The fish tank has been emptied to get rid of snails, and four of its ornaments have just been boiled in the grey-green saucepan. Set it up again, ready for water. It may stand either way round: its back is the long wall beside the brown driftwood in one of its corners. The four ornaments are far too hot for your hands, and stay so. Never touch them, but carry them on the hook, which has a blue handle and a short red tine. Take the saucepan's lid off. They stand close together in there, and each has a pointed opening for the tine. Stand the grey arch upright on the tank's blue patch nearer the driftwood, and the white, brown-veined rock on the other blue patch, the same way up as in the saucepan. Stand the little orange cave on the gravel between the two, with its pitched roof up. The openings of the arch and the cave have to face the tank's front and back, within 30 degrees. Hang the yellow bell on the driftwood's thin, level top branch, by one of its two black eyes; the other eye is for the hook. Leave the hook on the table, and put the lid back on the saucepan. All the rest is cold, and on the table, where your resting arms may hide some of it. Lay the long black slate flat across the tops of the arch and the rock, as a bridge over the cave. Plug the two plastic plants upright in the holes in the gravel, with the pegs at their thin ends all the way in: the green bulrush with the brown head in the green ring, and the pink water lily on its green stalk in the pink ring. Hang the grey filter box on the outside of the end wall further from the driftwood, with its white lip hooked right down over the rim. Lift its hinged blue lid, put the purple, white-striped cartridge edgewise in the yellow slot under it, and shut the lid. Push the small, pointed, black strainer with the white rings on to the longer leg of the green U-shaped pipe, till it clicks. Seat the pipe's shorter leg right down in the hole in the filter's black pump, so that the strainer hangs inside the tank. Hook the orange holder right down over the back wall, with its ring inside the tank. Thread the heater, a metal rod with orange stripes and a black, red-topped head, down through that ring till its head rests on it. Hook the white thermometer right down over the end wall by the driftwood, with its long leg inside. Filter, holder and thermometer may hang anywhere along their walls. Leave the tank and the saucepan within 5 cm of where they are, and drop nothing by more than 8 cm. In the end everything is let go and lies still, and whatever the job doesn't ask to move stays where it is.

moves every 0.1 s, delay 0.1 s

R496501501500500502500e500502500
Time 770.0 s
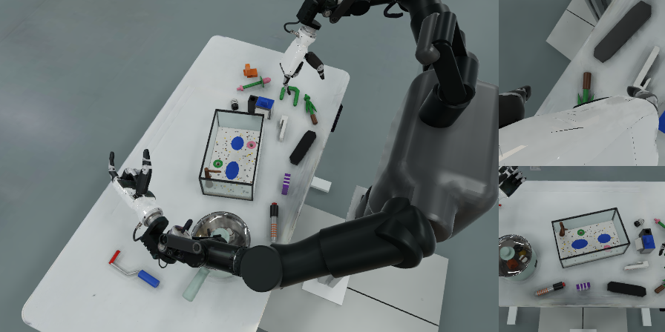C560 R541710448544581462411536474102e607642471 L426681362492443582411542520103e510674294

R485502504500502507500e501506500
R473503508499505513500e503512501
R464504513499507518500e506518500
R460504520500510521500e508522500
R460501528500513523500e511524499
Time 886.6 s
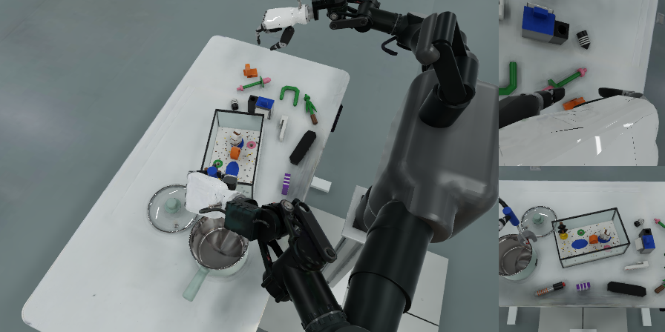C560 R510701483457585470410461517037e617670465 L480672347504563578401495509021e531628252

L505498532500507500490
L505499533500507500490
L505500535500507500490
L505501532500507500490
L504503532500507500490
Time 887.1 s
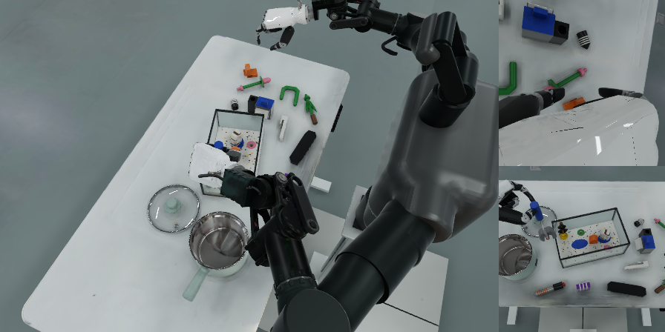C560 R510701483457585470410461517037e617670465 L482671363513562577402495521021e520626262

L504504535500507500490
L505505532500506500490e484491529
L504508531500505500490e485491530
L502509533500506501490
L503511531500506500490
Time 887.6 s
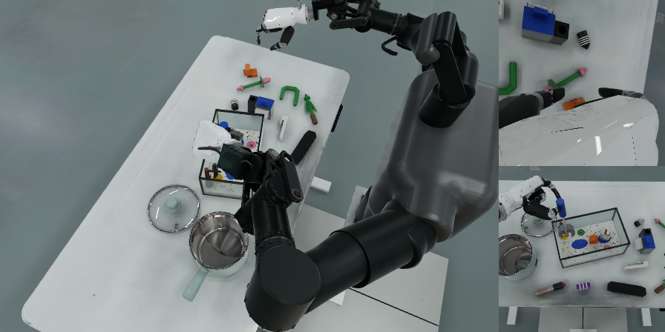C560 R510701483457585470410461517037e617670465 L484674380521562576405494531021e512624275

L503518522499504500490
L502519515499503500490
L501519511
L500513507500501500490
L501512503
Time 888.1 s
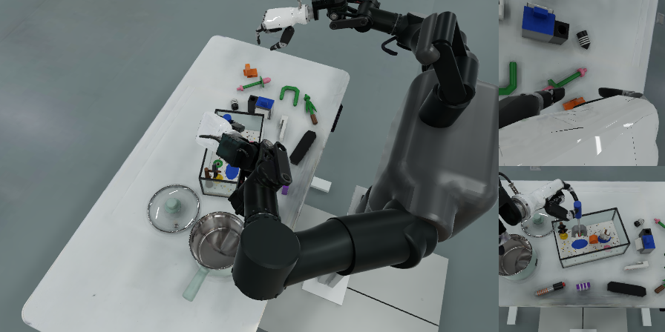C560 R510701483457585470410461517037e617670465 L485681389525562574407494536021e507627285

L499512499e499501504
L500512499e499500504
L500509499
L500508500
L499509499
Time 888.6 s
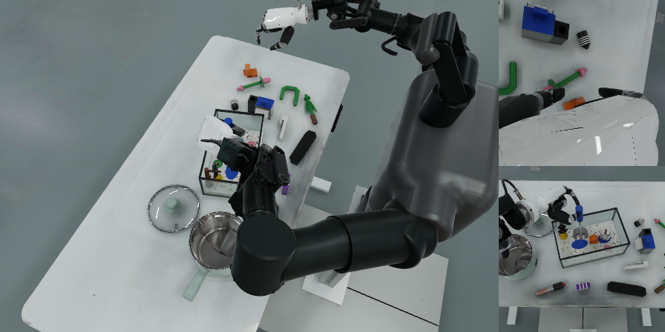C560 R510701483457585470410461517037e617670465 L485685390525562574407494537021e506629287

L499509499
L500507499
L500504499
hold
hold
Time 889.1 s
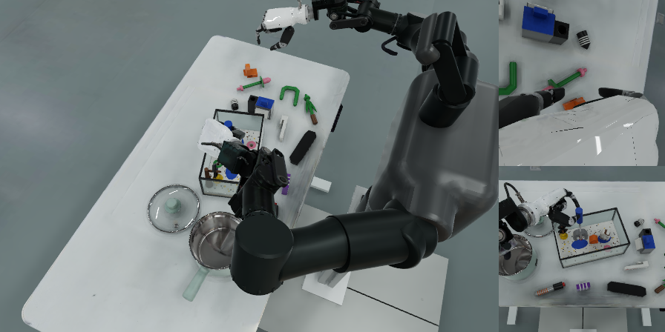C560 R510701483457585470410461517037e617670465 L485688390525562574407494537021e505630288

hold
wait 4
L500511500
L501521500
L502518499
L502514500
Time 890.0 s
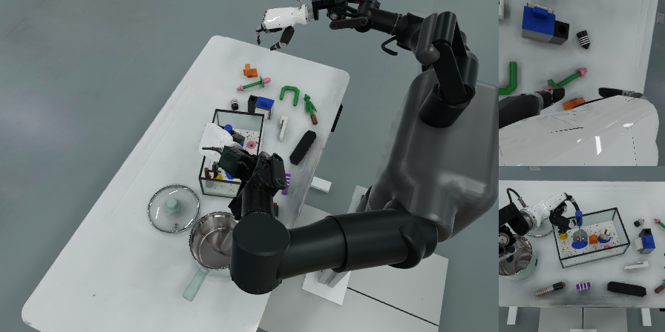C560 R510701483457585470410461517037e617670465 L485693389525562574407494537021e505632289

L500514501
L501514500
L501511500
L501509500e499512498
L501506500e499511497
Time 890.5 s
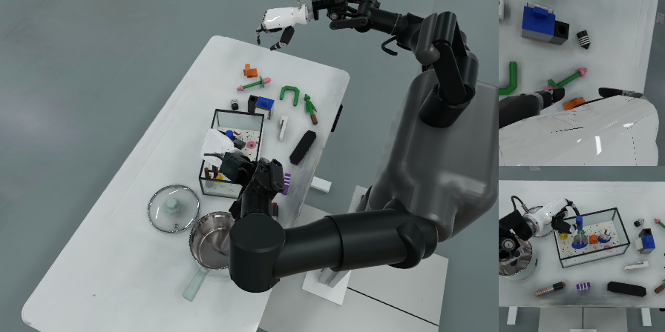C560 R510701483457585470410461517037e617670465 L486699390525562574407493537021e504636290

L500506500
L499506500
L501505500
L501505500
L500507500
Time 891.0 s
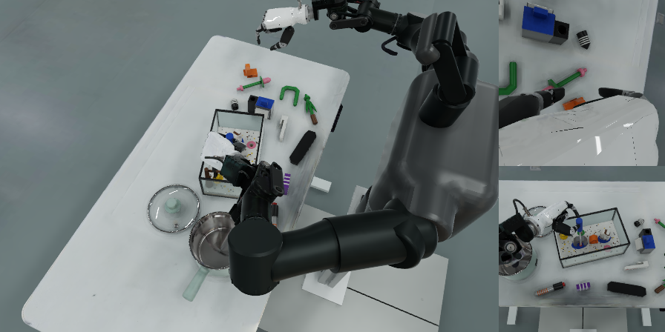C560 R510701483457585470410461517037e617670465 L486701389525562574407494537021e503640289

L500506500e500510498
L500503500e500508497
hold
hold
hold
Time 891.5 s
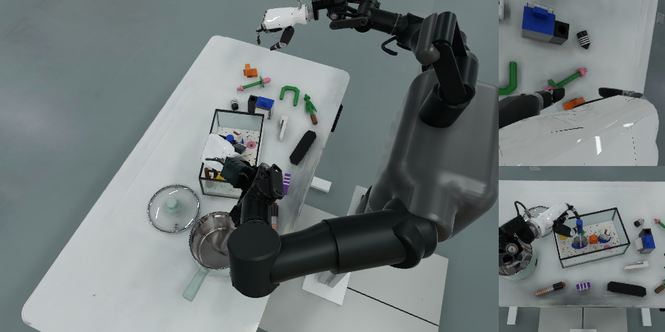C560 R510701483457585470410461517037e617670465 L486703390525562574407494537021e503642289

L506500498
L513500497
L518501496
L517501496
L514494496
L511488497e502499492
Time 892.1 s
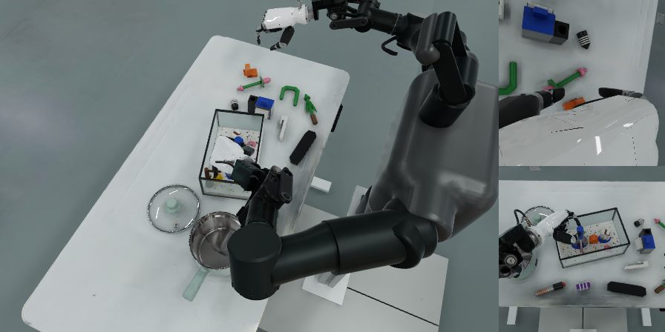C560 R510701483457585470410461517037e617670465 L492703388525562574407494537021e504641288

L505477499e503494490
L502469500
L500477500
L500491500
hold
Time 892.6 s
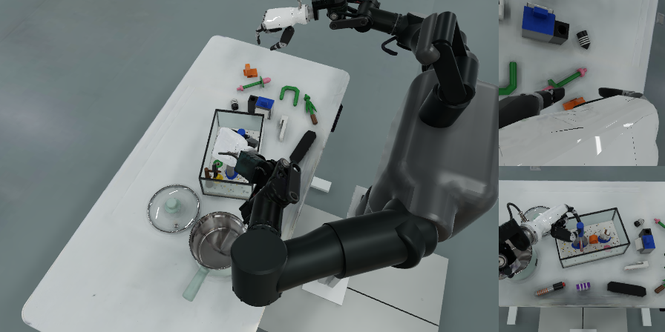C560 R510701483457585470410461517037e617670465 L494693387525562574407494537021e505637284

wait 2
L493483490498501501490
L485465481498501503490
L474455473497500505490
L472460467494500505490
L470469468494500506490
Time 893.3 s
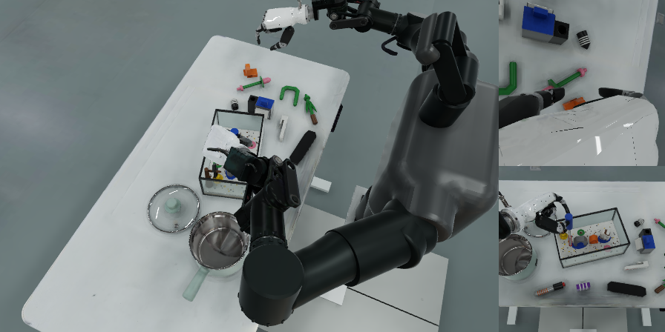C560 R510701483457585470410461517037e617670465 L488682379525567570408493540021e509630276

L473478472494500505490
L476484473493500504490e513485489
L484489484496499503490e509487495
L484493483495500504490
L481498477492502504490
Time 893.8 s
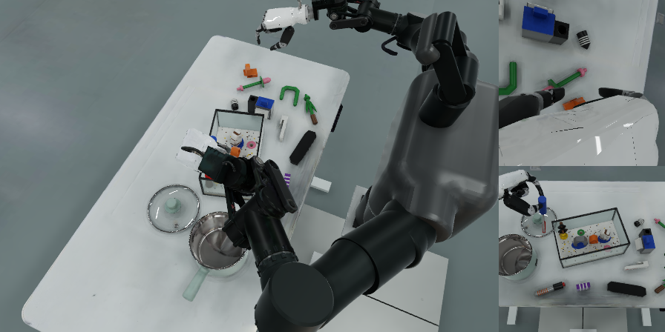C560 R510701483457585470410461517037e617670465 L477674367521576562409491541021e516623268

L475498471490501505490
L484498483494500503490
L485502484494500503490
L482508477490502505490
L478509473488501505490
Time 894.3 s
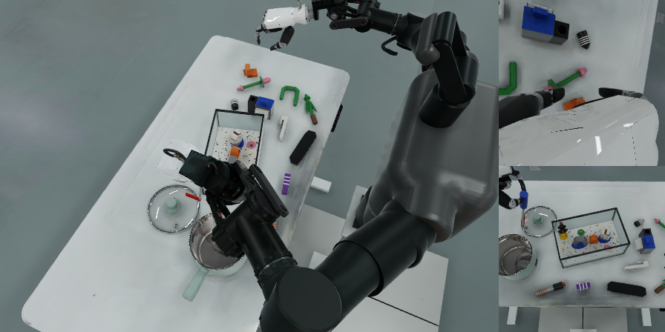C560 R510701483457585470410461517037e617670465 L468675356516586549411491545021e517622267

L479512475488501505490
L480516477488502505490
L482517478489502505490
L482519479489502505490
L483522479488502505490
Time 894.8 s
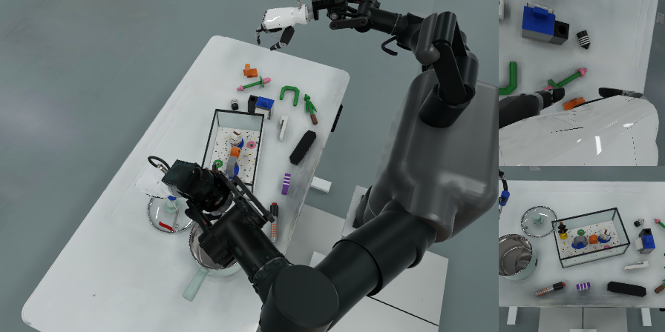C560 R510701483457585470410461517037e617670465 L457682343507595529414491550021e517623268

L484523480488501504490
L485524481488501504490
L485526481488501505490
L485527482489502505490
L485528483489501504490
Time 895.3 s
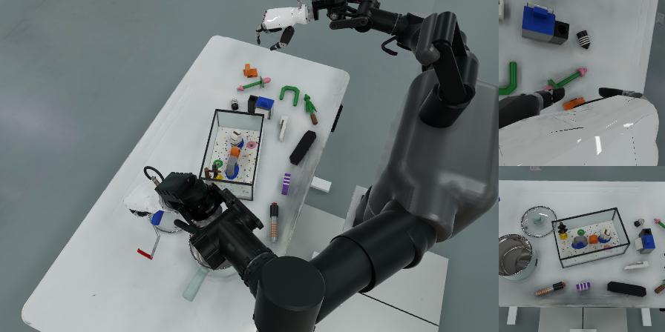C560 R510701483457585470410461517037e617670465 L448694333497600508416493553021e514625271

L485529483488501504490
L486529484488501505490
L492519491493501503490
L493520492493500503490
L488525488490500505490
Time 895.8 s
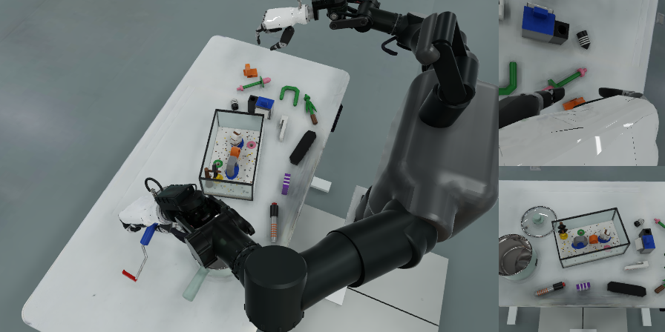C560 R510701483457585470410461517037e617670465 L441706326489599491417496555021e510628276

L488532485488501504490
L493521491493501502490
L493521492493500502490
L489527489491500505490
L489534488489500505490
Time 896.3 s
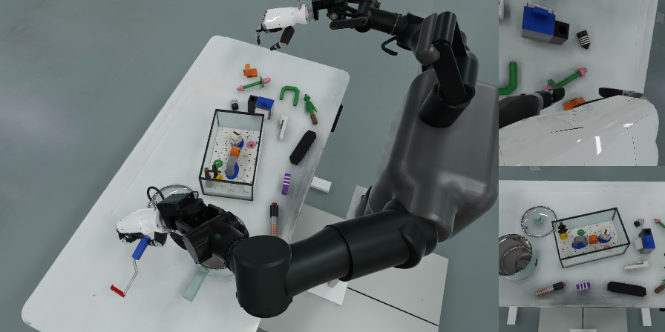C560 R510701483457585470410461517037e617670465 L435717320481595476417498556021e506634282

L495523493493500502490
L495522495493500502490
L490528492490500504490
L492536491489500504490
L494534494489500504490
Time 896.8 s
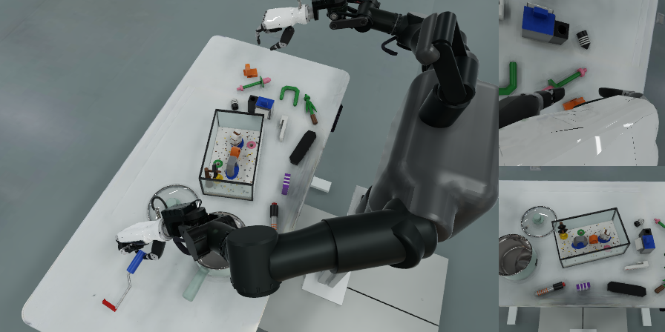C560 R510701483457585470410461517037e617670465 L430731315475588461417501555021e503644291

L495529496491500504490
L497524498493500503490
L498517498495500502490
L499514500496500501490
L500512501497500501490
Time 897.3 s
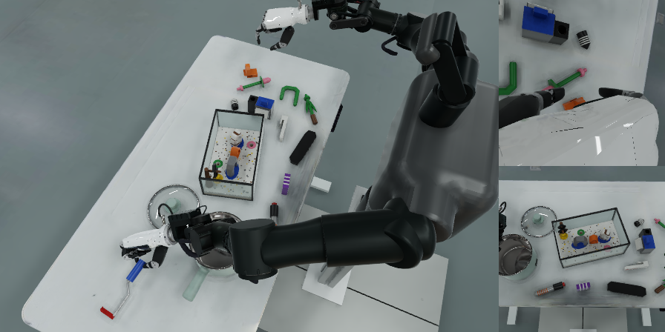C560 R510701483457585470410461517037e617670465 L427742312470581450416502554021e503657299

L501512501497500500490
L500510500
L500508501498500501490
L501508501
L501508501
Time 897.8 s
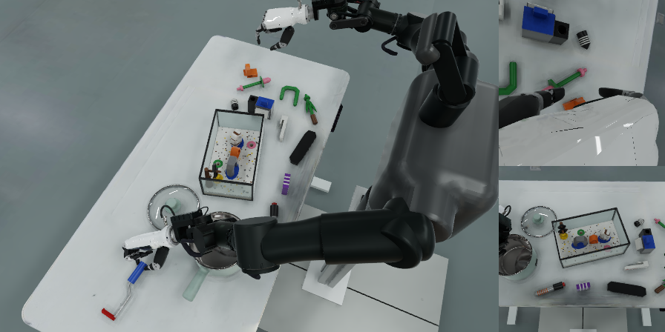C560 R510701483457585470410461517037e617670465 L427747312469578446416503554021e505662303

L500507500
L500505501
L500502501
L501502501
L501502501
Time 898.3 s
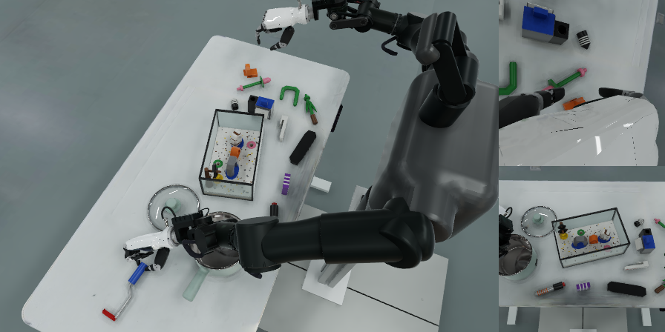C560 R510701483457585470410461517037e617670465 L426749312468578446416503554021e505665304

L501502501
L501502501
L501502501
L502501501
L502501501
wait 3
L501501501500500499524
L501501501500500499524
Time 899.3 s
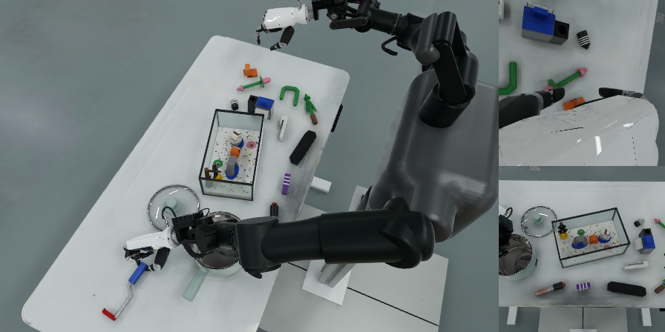C560 R510701483457585470410461517037e617670465 L427749312468578446416503554021e505665304

L500501501500500500516
L497497498
L498497498
L498498499
L498498500
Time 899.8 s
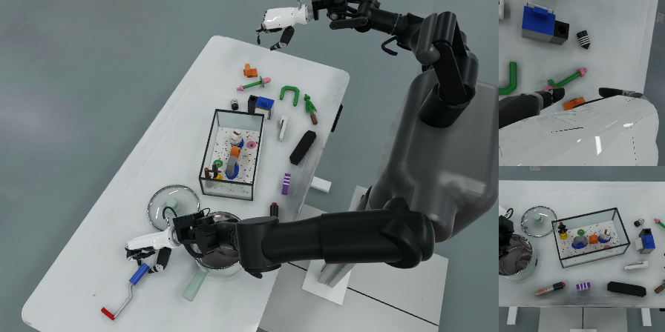C560 R510701483457585470410461517037e617670465 L427749312469578446416504554032e505664304

L499486500
L500475501
L497467498
L498467498
L498479498
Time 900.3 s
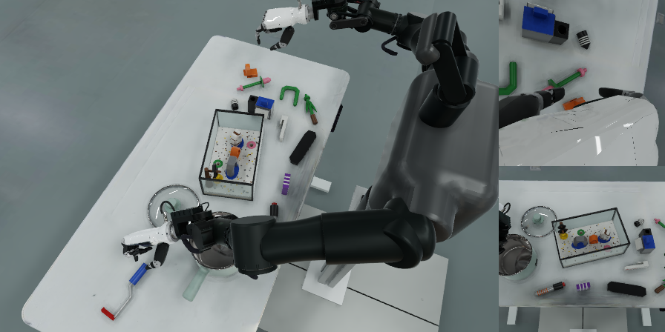C560 R510701483457585470410461517037e617670465 L427740313469578446416504554032e503657301

L498492498
L501500498
hold
hold
hold
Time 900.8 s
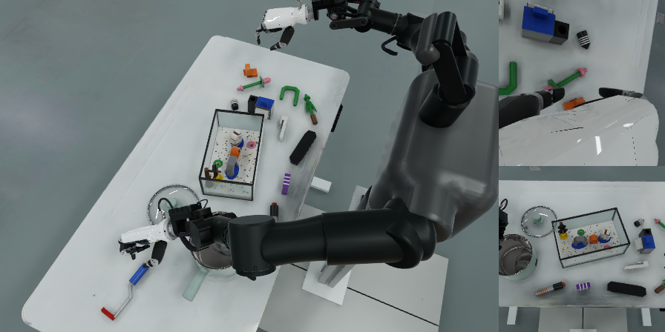C560 R510701483457585470410461517037e617670465 L427737313468578446416503554032e503652300

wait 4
L504497514503504497513
L508493528505508494513
L506492525505507496508
L506492525505507497500
L509493531505508496500
L509492536506508496500
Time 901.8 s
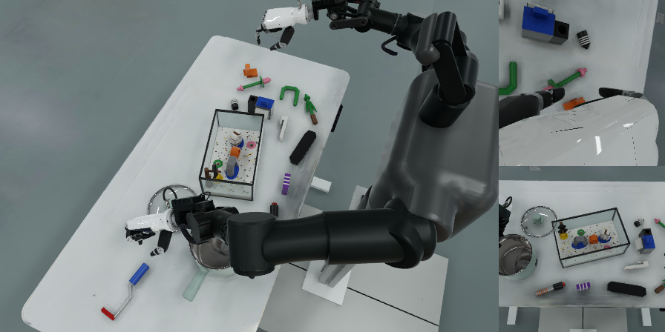C560 R510701483457585470410461517037e617670465 L431734323469584455423506563042e502647299

L509492536507508496500
L510493537507509495500
L509493536507509495500
L509494536508509495500
L509496534508508495500
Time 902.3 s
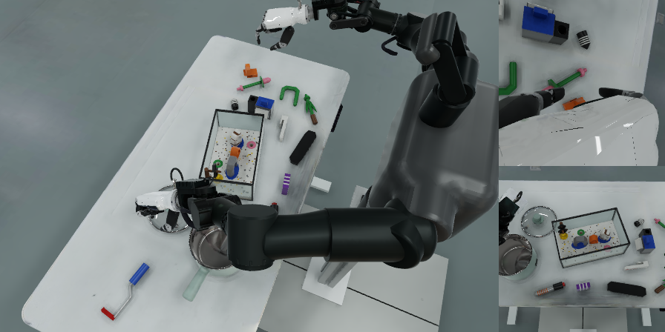C560 R510701483457585470410461517037e617670465 L437731341472591469434505575042e502643300

L507498528506507496500
L504498521505505497500
L504500518504504498500
L503502516504503498500
L504503514503503498500
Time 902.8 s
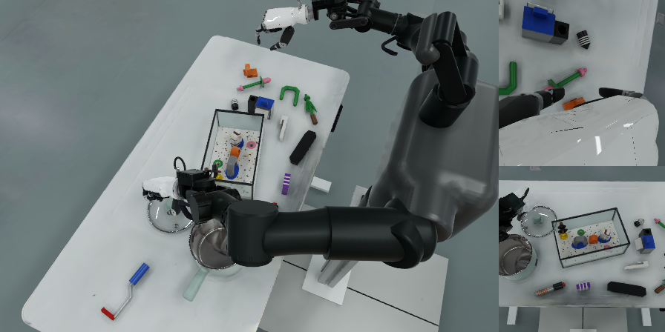C560 R510701483457585470410461517037e617670465 L440731352476595480442502581042e502643302

L503503510502502499500
L502502509502502499500
L502502509502501498500
L502502509502501499500
L503503509502502499500
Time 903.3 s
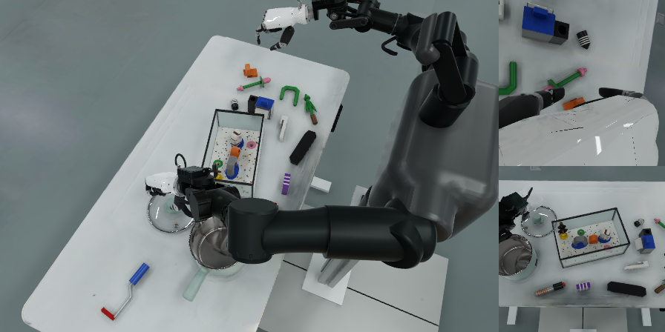C560 R510701483457585470410461517037e617670465 L441732356478596484444501583042e502645303

L502502507
L501501504
L501500503
L501500502
L501500502
L500500502
hold
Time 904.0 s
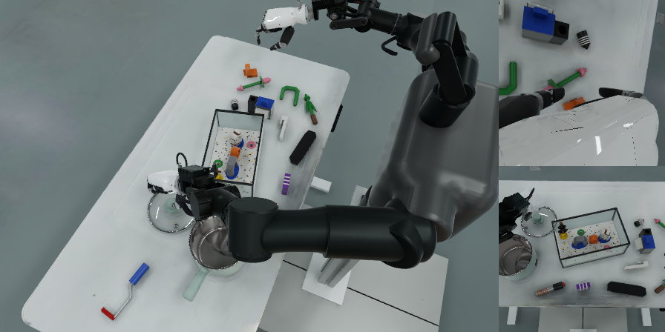C560 R510701483457585470410461517037e617670465 L442732358478597485445501583042e502646304

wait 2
L500508500
L499515500
L500517499
L501510499
L500508498
